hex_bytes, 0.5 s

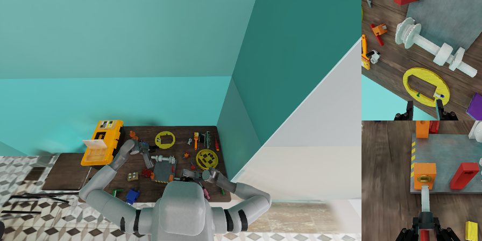R -1 1129 328, -71 70 11, 14 -1 99, 22. L -209 995 519, 36 87 33, -86 45 -23, 35. Camera 1192, -1 77 64, 100 1 0

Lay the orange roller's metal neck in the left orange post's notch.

800800800800800800FFF561A7D89868A62C823802
